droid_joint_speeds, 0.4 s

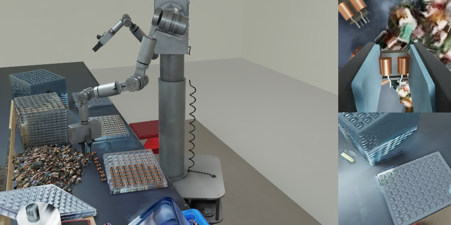R joints 127 -86 71 105 0 -96 -161, 528 -413 405, 72 -2 -69, -1 -100 2, 82. L joints -108 -90 106 -56 -5 73 -143, 418 414 46, 1 0 -100, 79 62 1, 18. Torso joints 138. Base. Camera -67 2133 885, 4 -94 -34, -100 -5 0

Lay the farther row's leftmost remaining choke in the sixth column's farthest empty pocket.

[0.00, 0.00, 0.00, 0.00, 0.00, 0.00, 0.00, 0.00, 0.18, 0.08, 0.02, -0.49, -0.02, 0.29, 0.20, 0.82, 0.000, 0.000, 0.000, 0.000]
